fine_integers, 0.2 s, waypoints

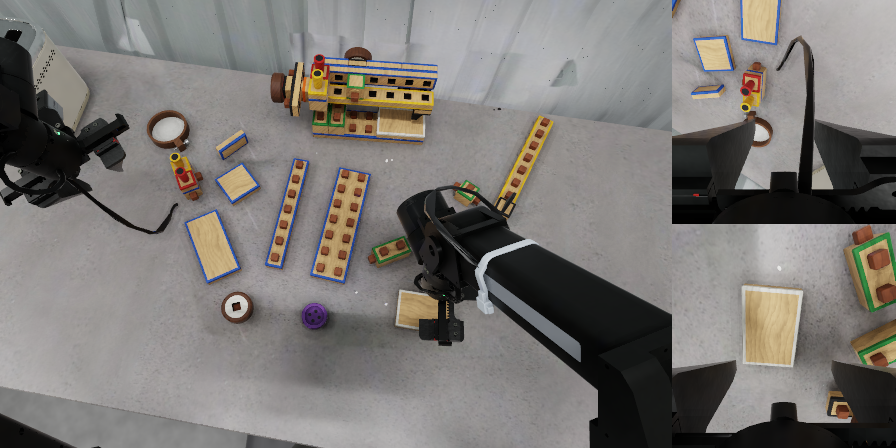R 296 -149 82, 0 -15 -99, 100 0 0, 84. L 392 347 220, 23 -3 -97, -58 80 -17, 50. Camera 134 1 757, 37 3 -93, 8 -100 0
29605,-14850,8183,21394,21470,-1565,8397,39168,34715,22015,-9296,27751,-1560,4978

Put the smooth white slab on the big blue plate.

28281,-13351,4983,21756,20012,-2798,8498,28451,33253,18215,-9685,25796,-2198,5052
